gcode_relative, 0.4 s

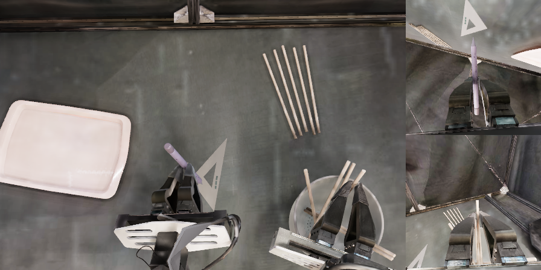R 77 -199 179, 94 -34 -9, -35 -94 -1, 3. L 119 13 107, 86 -14 -49, -2 95 -31, 8. Camera -7 -13 703, 29 0 -96, -1 -100 0

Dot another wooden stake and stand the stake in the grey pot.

T1 G91 G1 X-2.8 Y1.2 Z-11.5 A-0.6 B-1.2 C-0.1 S0.0
T2 G91 G1 X0.0 Y0.0 Z0.0 A0.0 B0.0 C0.0 S0.0
